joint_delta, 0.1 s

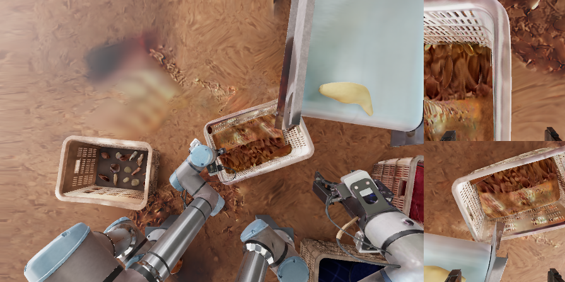R joints 46 -127 111 -95 -70 -41, 376 -334 766, 49 1 -87, -2 100 0, 88. L joints 45 -69 124 -149 -93 -63, 440 17 332, 3 -8 -100, -31 95 -9, 88. Camera 421 -38 1290, 10 6 -99, -2 -100 -6

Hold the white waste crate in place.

L499508503490500498500
